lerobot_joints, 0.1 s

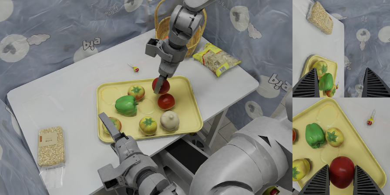R joints 30 -30 -125 -105 153 -40 -42, 471 -45 111, 16 9 -98, 50 -86 0, 67. L joints 154 -17 -12 -163 -97 22 25, 361 248 185, 93 -3 -38, 38 0 93, 119. Camera -46 379 906, 50 -34 -80, -56 -83 0
{"right_j1.pos": 29.6, "right_j2.pos": -29.7, "right_j3.pos": -125.3, "right_j4.pos": -104.9, "right_j5.pos": 153.3, "right_j6.pos": -40.2, "right_j7.pos": -42.2, "right_grip.pos": 56, "left_j1.pos": 153.6, "left_j2.pos": -17.3, "left_j3.pos": -12.2, "left_j4.pos": -162.7, "left_j5.pos": -96.7, "left_j6.pos": 21.6, "left_j7.pos": 25.0, "left_grip.pos": 99}

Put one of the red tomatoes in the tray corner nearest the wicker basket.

{"right_j1.pos": 30.9, "right_j2.pos": -35.3, "right_j3.pos": -127.1, "right_j4.pos": -106.9, "right_j5.pos": 149.3, "right_j6.pos": -42.7, "right_j7.pos": -39.9, "right_grip.pos": 52, "left_j1.pos": 153.6, "left_j2.pos": -17.3, "left_j3.pos": -12.2, "left_j4.pos": -162.7, "left_j5.pos": -96.7, "left_j6.pos": 21.6, "left_j7.pos": 25.0, "left_grip.pos": 99}
